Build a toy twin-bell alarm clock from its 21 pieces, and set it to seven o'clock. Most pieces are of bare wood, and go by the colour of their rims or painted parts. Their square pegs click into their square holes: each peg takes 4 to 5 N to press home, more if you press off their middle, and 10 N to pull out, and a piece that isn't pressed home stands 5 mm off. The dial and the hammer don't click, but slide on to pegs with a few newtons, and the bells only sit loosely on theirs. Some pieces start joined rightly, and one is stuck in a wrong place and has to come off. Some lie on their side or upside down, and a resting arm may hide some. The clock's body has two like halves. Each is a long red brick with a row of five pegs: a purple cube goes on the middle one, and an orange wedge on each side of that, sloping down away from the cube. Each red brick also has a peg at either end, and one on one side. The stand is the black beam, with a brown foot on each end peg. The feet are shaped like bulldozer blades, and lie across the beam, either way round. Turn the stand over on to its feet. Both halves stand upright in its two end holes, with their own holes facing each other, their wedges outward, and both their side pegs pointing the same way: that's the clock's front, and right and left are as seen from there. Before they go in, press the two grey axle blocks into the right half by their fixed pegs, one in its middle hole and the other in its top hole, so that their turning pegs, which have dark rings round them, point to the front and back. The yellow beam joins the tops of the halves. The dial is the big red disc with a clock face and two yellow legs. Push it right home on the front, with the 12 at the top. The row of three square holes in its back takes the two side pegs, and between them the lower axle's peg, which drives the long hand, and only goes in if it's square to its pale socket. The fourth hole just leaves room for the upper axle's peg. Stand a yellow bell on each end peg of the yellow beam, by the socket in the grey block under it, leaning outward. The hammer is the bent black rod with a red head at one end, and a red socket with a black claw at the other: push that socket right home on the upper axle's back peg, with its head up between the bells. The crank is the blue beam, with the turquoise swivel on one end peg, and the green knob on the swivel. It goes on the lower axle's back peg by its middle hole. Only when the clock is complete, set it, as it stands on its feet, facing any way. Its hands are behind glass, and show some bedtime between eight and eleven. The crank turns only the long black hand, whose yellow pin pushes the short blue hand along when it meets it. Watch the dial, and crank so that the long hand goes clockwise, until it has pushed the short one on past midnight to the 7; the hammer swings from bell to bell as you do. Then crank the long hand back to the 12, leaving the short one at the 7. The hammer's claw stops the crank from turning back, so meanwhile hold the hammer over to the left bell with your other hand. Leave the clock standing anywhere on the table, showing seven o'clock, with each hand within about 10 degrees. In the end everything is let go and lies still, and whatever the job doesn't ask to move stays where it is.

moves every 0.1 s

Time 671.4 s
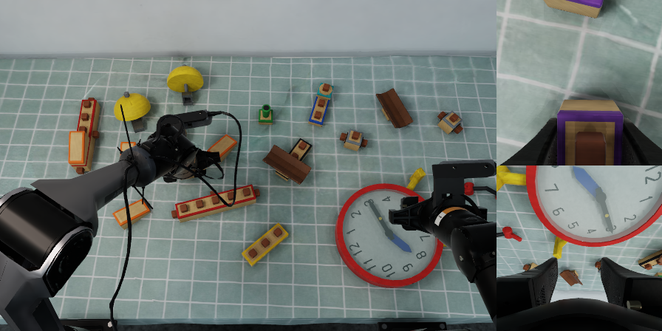C566 R577681313502586552400504498046 L471708342495597526599500517031

R502493503503500500500 L514465490500499499490
R502492503504501499500 L527461477500497499490
R502492503504500499500 L537461465499495499490
R502492503503501500500 L537468460499494499490
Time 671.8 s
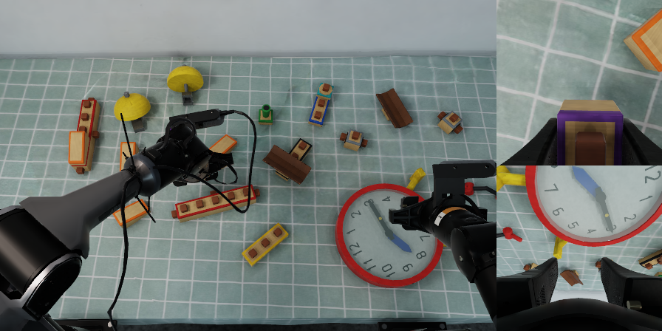C566 R578681313503586552400504499046 L479697334495597525598500519031

R502493503503500500500 L532474461500494499490
R502493503503500499500 L522489470501495499490
R502493503503500499500 L516501479501496500490
R501492503503500500500 L508507489
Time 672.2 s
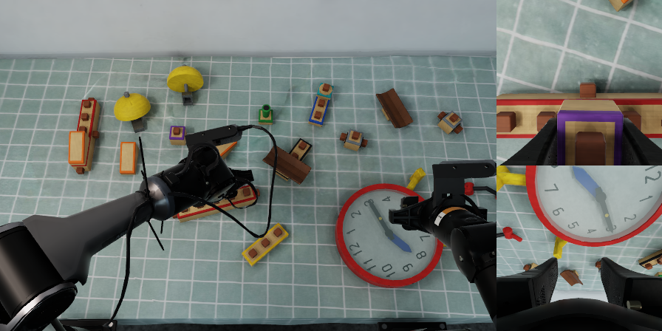C566 R578681313503586552400504499046 L487694324494597525597500524031

R502492503503500500500 L502510495
R502493503503500500500 L500508498
R501493503503500500500 L500506498
R502492503503500499500 L501504498
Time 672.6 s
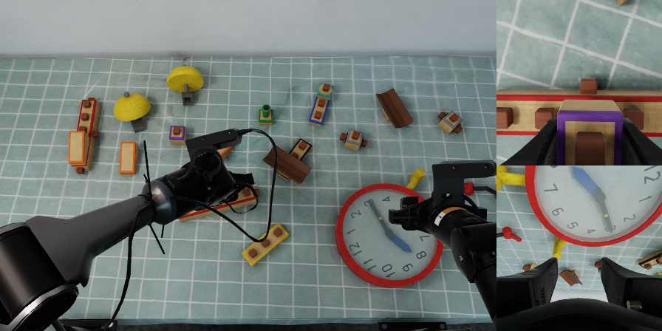C566 R577681313502586552400504498046 L487695324494596526597499525031

R502492503503500499500 L501504499
R502493503503500500500 L501503499
R502493503503500499500 L501503499
R502492503503500499500 L501503499
R502492503503501500500 L501503499
R502492503503501500500 L501503499
R502493503503500500500 L501502499
R502493503503500499500
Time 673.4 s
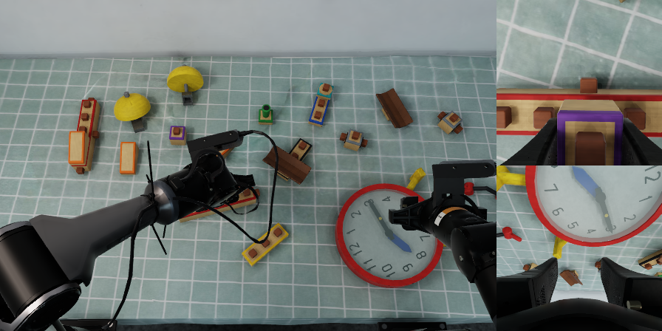C566 R577681313502586552400504498046 L487696323494597525597500524031

R502492503503500500500
R502492503503501500500
R502493503503500500500
R502492503504500500500
R502492503504500500500
R502492503503500500500
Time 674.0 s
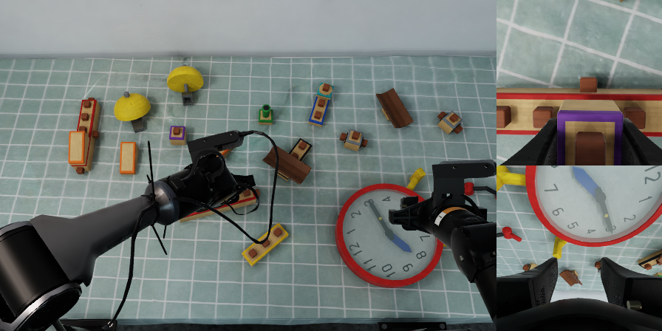C566 R577681313502586552400504498046 L487696323493597525597500524031

R502493503503501499500
R502492503504501499500
R502492503504501500500
R502492503503500500500
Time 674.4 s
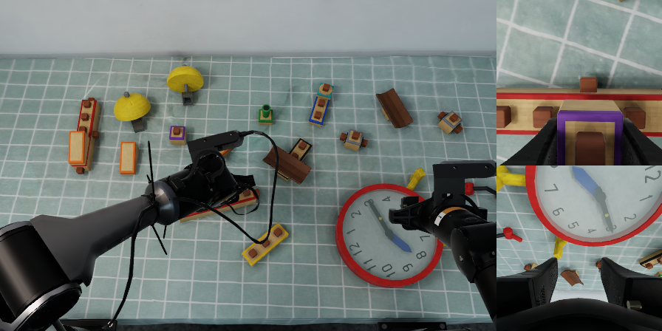C566 R578681313503586552400504499046 L487696323493597525597500524031

R502493502503500499500
R501493503503500499500
R501493503503500500500
R502492502503500500500
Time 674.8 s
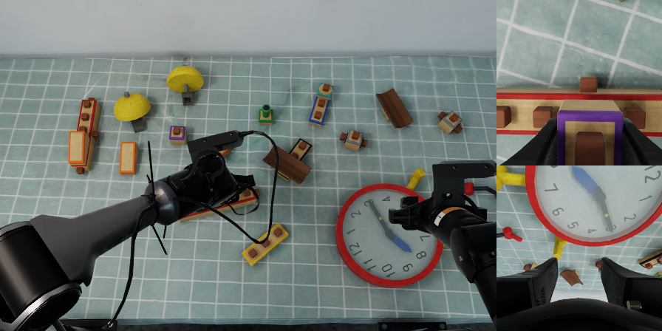C566 R577681313503585552400504499046 L487696323493597525597500524031

R502493502503500499500 L500501500
R502493503503500499500 L501502500
R502493503503500500500 L501502500
R502493503503500500500 L501502500
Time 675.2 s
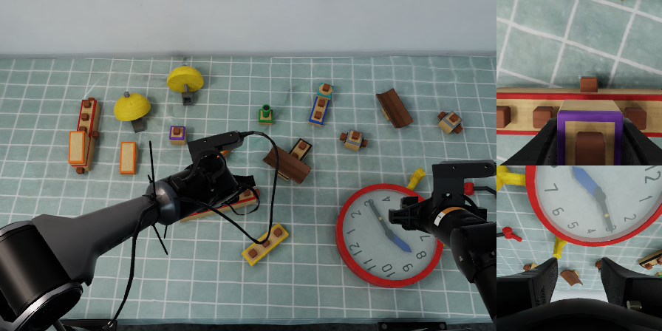C566 R577681313503585552400504498046 L487696323493597525597501525031

R502492503503500500500 L501503500
R502492503503500500500 L501504500
R502492503503500499500 L501504500
R502493503503500499500 L501503500
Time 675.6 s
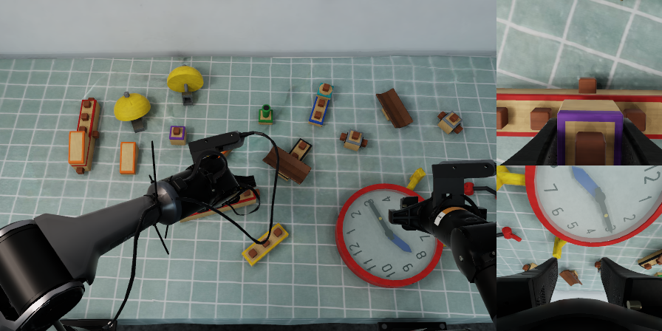C566 R577681313502586552400504498046 L487697323493597525597500525031

R502493503503501500500 L500502499
R503492503503501500500 L500502499
R502492503503500499500 L500502499
R502492503503500499500 L500502499
R502492503503501500500 L499502499
R503492503503501500500 L500502499
R502493503503500499500 L499502499
R502492503503500499500 L499502499
R502493503503500500500 L499502499
R503493503503500500500 L499502499
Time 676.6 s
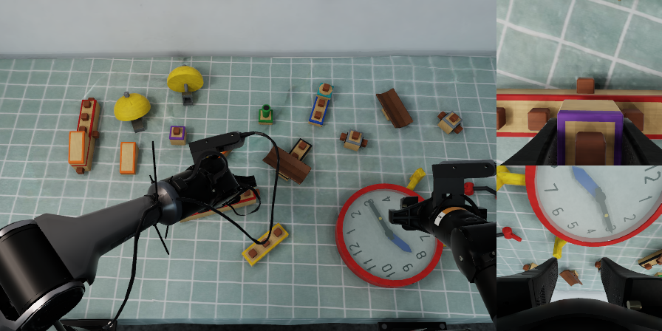C566 R577681313502586552400504498046 L488697323493596525597500525031

R502492503503500500500 L499502499
R502492503504501500500 L499502499
R502492503504501499500
R502493503503501499500
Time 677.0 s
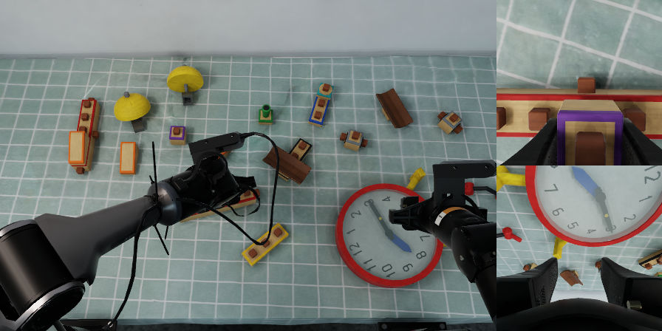C566 R578681313502586552400503499046 L487697323493597525597500525031

R502492503503500499500
R502492503503500499500
R502493503503500500500
R502493502503500500500
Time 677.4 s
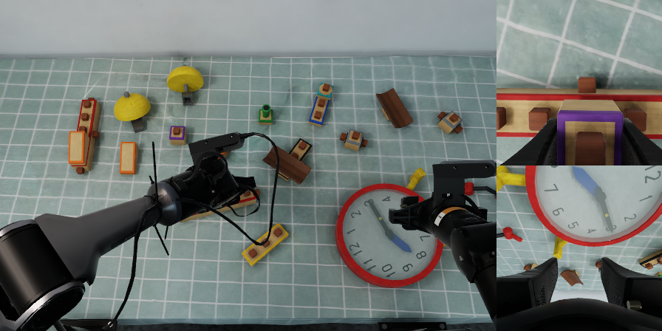C566 R578681313503586552400504499047 L487698323493597525597500524031

R502493502503500499500
R502493503503500499500
R502492503503500500500
R502492503503500500500
R502493503503500500500
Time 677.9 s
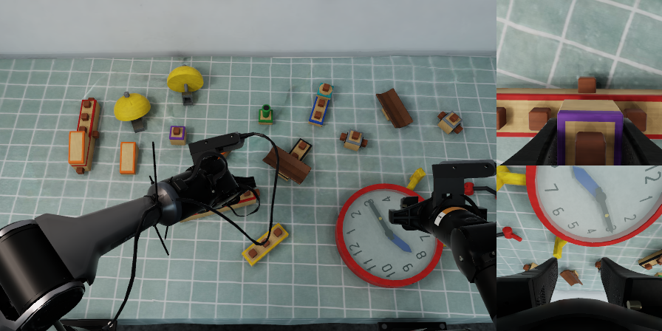C566 R577681313502586552400504498047 L487698323493597525597500524031

R502493503503500500500 L499501501
R502492503503500499500 L498501501
R502492503504500499500 L498502501
R502492503504501500500 L499502501
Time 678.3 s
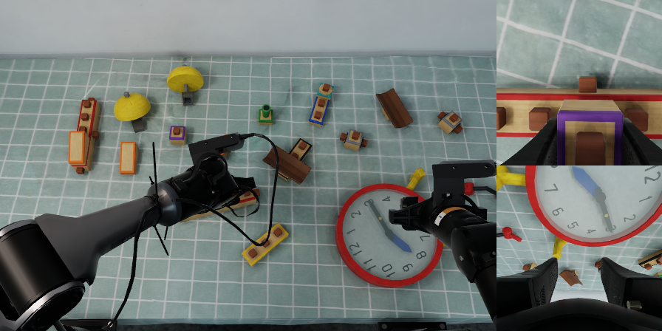C566 R577681313502586552400504498047 L487698323494597525597500524031

R502493503503501499500 L500502501
R502493503503500499500 L500502501
R502492503503500499500 L499503501
R503493502503500499500 L499503501
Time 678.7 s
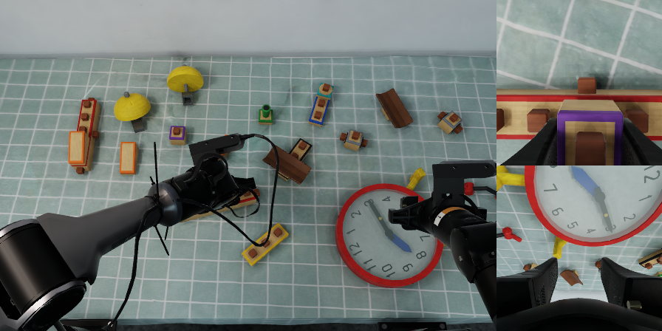C566 R577681313502585552400503499047 L487699323494597525597500524031

R502493502503500499500 L499504501
R502493503503500499500 L500504500
R502493503503500499500 L498509498499499500490
R503492503503500499500 L496514497498499501490
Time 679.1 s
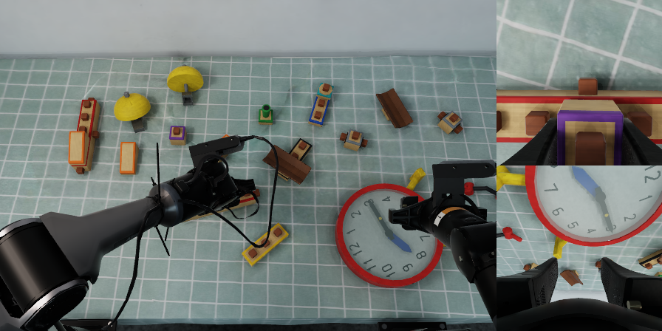C566 R577681313503585552400504499047 L487700323494597525597500524031

R503493502503500500500 L494517495496499503490
R502493502503500499500 L493520492495498504490
R502493503503500500500 L491522490494498505490
R502493502503500500500 L489524488493498506490
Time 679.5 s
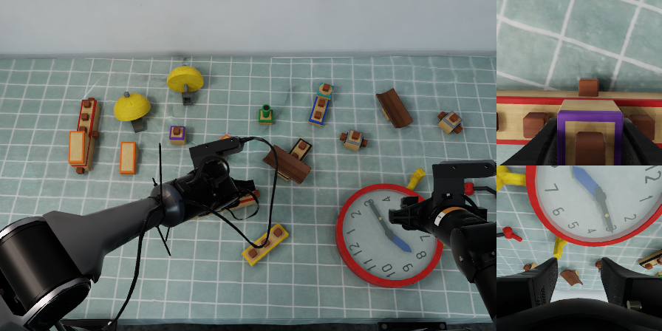C566 R578681313503585552400504499047 L487701323493597525597500524031

R501493502503500500500 L489524489493498506490
R502493503503500500500 L489523489493498506490
R502493503503500500500 L489523489493498506490
R502492503503500500500 L489523489493498506490
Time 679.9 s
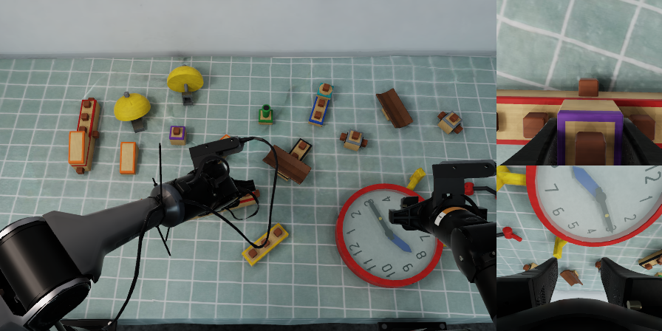C566 R577681313502586552400504498047 L487701323493597525597500524031

R502492503503500500500 L492515493496499503490
R502493503503500499500 L496507497498499501490
R502492503504500499500 L498502500499500500490
R502492503504501500500 L501498502501500499490
R502493503503501499500 L501498501
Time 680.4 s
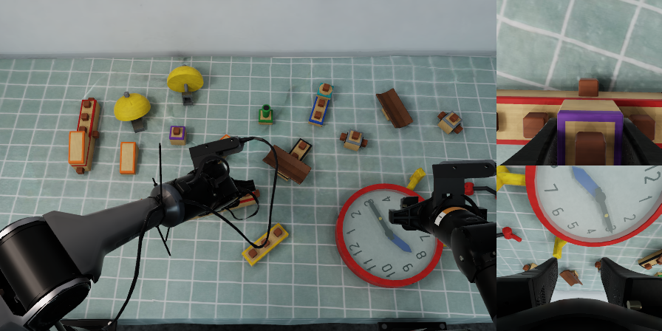C566 R577681313502586552400503499047 L487701323493597525597500524031

R502492503503500499500
R502492503503500499500
R503493502503500499500
R502493503503500499500
R502492503503500499500
R502493502503500499500
R503493503503500499500
R503493503503500499500
R502493502503500499500
R502493502503500500500
R502493503503500500500
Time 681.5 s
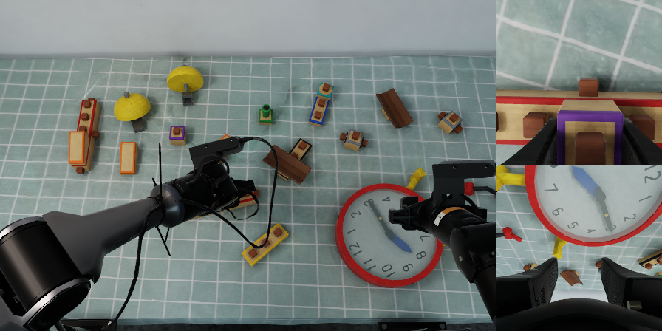C566 R577681313503585552400504499047 L487701323494597525597500525031

R502493503503500499500
R502492503503500499500
R502493502503500500500
R502493503503500500500
R502493503503500500500
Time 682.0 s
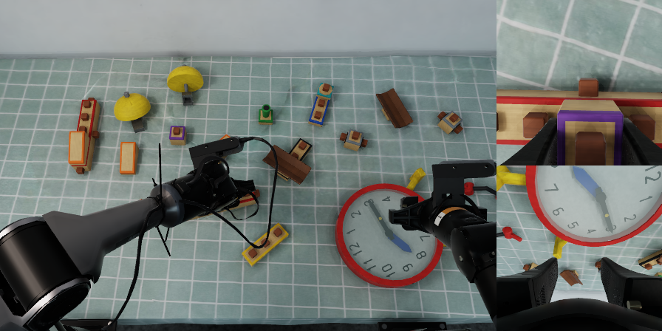C566 R577681313502586552400504498047 L487701323494597525597500525031

R502492503503500500500
R502492503503500499500
R502492503504500499500
R502493503503501500500
R502493503503501500500
R502492503503500499500
R502492503503500499500
R502493503503500499500
R503493503503500499500 L499500500500500500517
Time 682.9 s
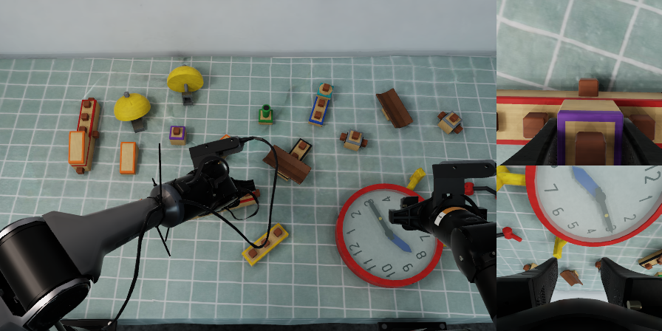C566 R577681313502586552400504499047 L487701323494597526597500524032

R503492503503500500500 L500500500500500500517
R502492503503500499500 L499500500499500500514
R501492503503500500500 L498501499
R501492503504501500500 L497501499
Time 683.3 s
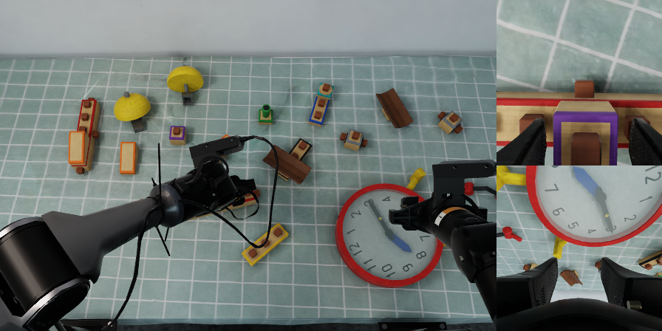C566 R578681313502586552400504498047 L488701323495596526597498524047

R502492503503501500500 L497501498
R502493503503501500500 L498501498
R502492503503500499500 L498493497
R502492503503500499500 L499486495
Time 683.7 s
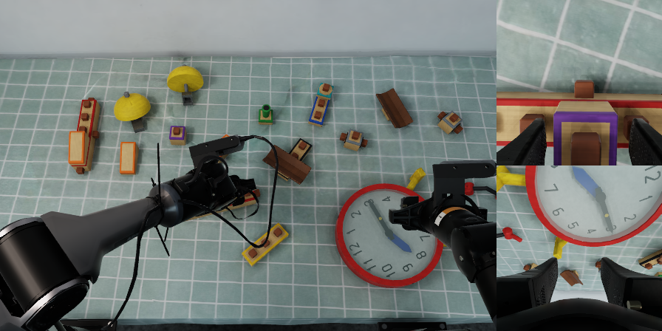C566 R578681313502586552400504499047 L488700324495596527597498524047

R502493503503500499500 L501479500497507502500
R502493503503500499500 L502477504496514503500
R502492503503500499500 L502483514494523503500
R502492503503500500500 L501490522493529502500
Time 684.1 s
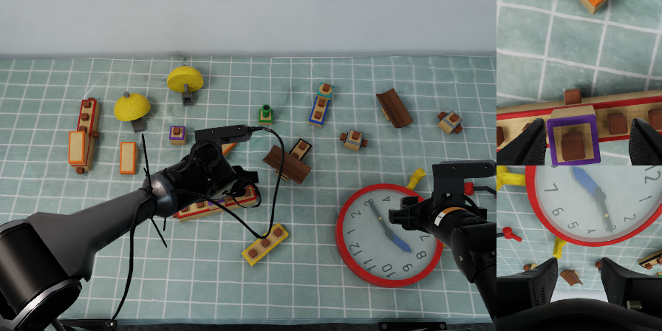C566 R577681313502586552400504499047 L489693328499597526600499507047

R503493503503500500500 L500497529494533502500
R502493503503500500500 L500503531495535502500
R502493503503500499500 L499507534497536501500
R502492503504500499500 L498508536499536500500
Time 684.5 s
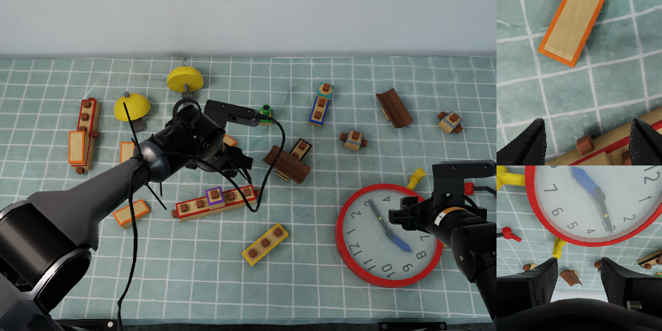C566 R577681313502586552400503498047 L489692339507597522595500469047

R502492503504501500500 L498509535501533499500
R502492503503501499500 L498509533502529498500
R502492503503500499500 L500514527502522498500
R502492503503500499500 L502519522501517499500
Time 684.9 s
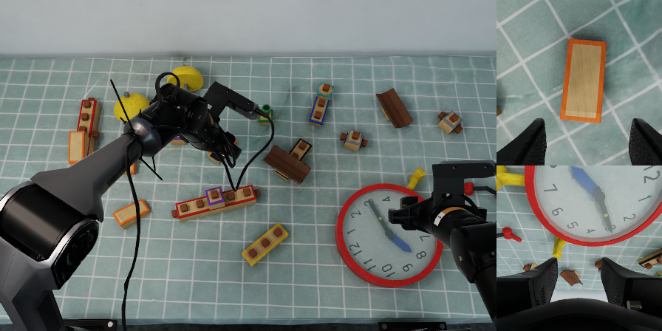C566 R577681313502586552400503499047 L488695350515597522581501442047

R503493502503500499500 L504520514500510499500
R502493503503500499500 L504518507499505499500
R502492503503500499500 L504511503
R502493502503500499500 L503507501
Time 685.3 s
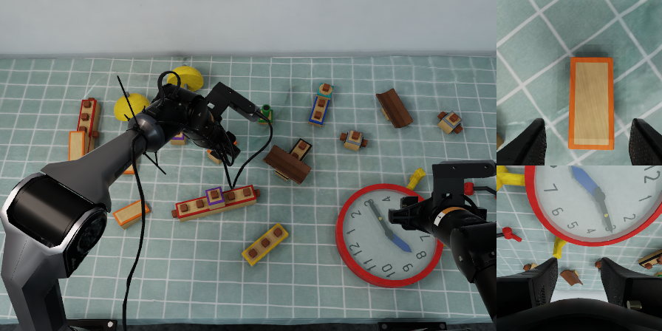C566 R577681313502585552400504499047 L488699353516596522578501437047

R503493502503500499500 L502505499
R503493503503500499500 L502505499
R503493503503500499500 L502505499
R502493503503500500500 L502505499
R502493503503500500500 L502505499
R502492502503500499500 L502505499
R502492503503500499500 L501504499
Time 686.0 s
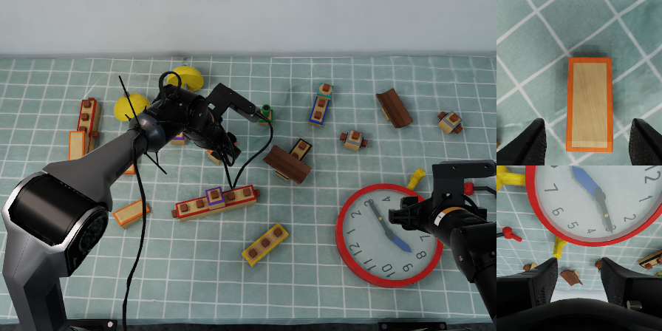C566 R577681313502586552400504499047 L489700353517596521578501437047

R502493503503500500500 L501502500
R502493503503500500500 L501502500
R502493502503500500500 L501502500
R502492503503500500500 L501502500
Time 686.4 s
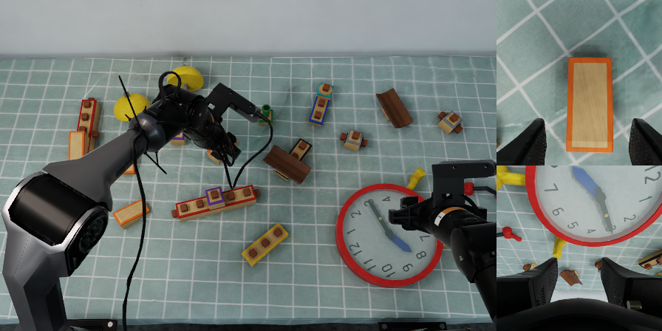C566 R577681313502586552400504498047 L488700353517596521578500437047

R502492503503500499500 L501502500
R502492503503500499500 L501502499
R502492503503501500500 L501502499
R503493503503501500500
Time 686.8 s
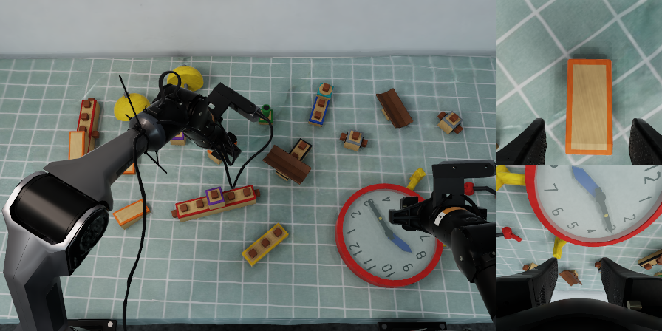C566 R577681313502586552400504498047 L489700353517596521578500437047

R502493503503500499500
R502492503503500499500
R502492503503501500500
R503492503503501500500
R502492503504500499500
R502492503503500499500
R502492503503500500500
R502493503503500500500
R502493503503500500500
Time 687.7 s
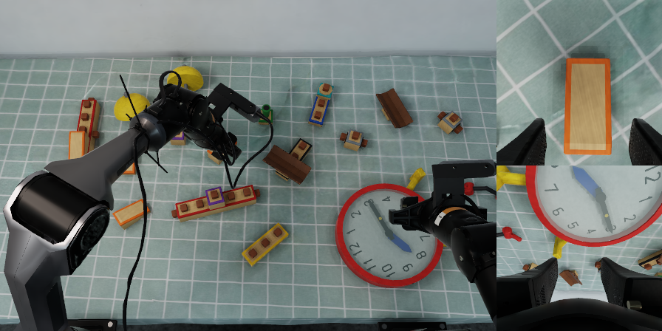C566 R577681313502586552400504498047 L489701353517596520578499437047

R502492503504501500500 L500503500500500500508
R502492503504501499500 L501506501500500500508
R502492503503501500500 L502508501
R503492503503500499500 L503509502
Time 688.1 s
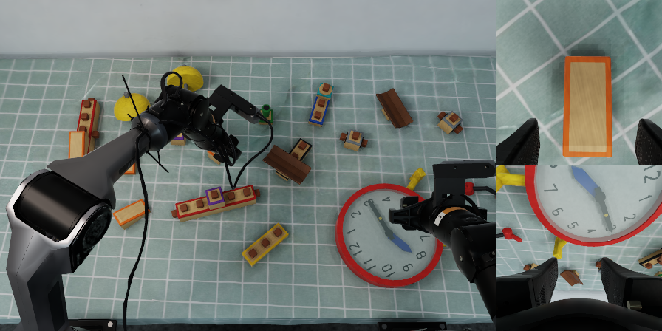C566 R577681313502586552400503499047 L489702353516597519578499437054

R502493503503500499500 L504508503
R502492503503500499500 L503506502
R502492503503500499500 L503506502
R502493503503500499500 L504507503
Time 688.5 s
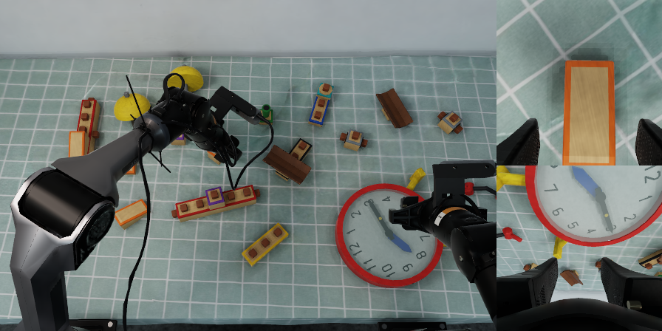C566 R577681313502586552400504499047 L489704353517597519578499437054

R502493503503500499500 L504509502
R502492503503500499500 L504509502
R503493503503500499500 L503507502
R503493502503500499500 L503507502
